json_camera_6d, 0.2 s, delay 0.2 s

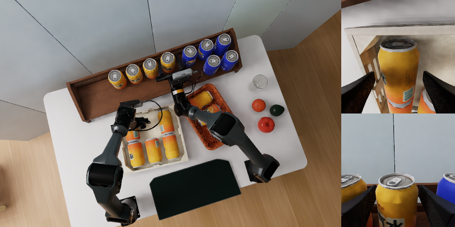R -11 -242 1046, -31 -95 6, 95 -31 6, 76. L -185 71 1094, -9 35 93, 97 -18 16, 83. Camera 1152, 0 -15 -99
{"right": {"position": [-0.011, -0.242, 1.046], "rotation": [0.038, -0.080, -0.996, 0.950, -0.306, 0.061], "gripper": 0.076}, "left": {"position": [-0.185, 0.071, 1.094], "rotation": [-0.227, -0.918, 0.325, 0.970, -0.183, 0.161], "gripper": 0.083}}

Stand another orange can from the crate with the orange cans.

{"right": {"position": [-0.002, -0.213, 1.060], "rotation": [-0.014, -0.179, -0.984, 0.944, -0.327, 0.046], "gripper": 0.076}, "left": {"position": [-0.189, 0.074, 1.119], "rotation": [-0.229, -0.920, 0.318, 0.969, -0.185, 0.164], "gripper": 0.084}}
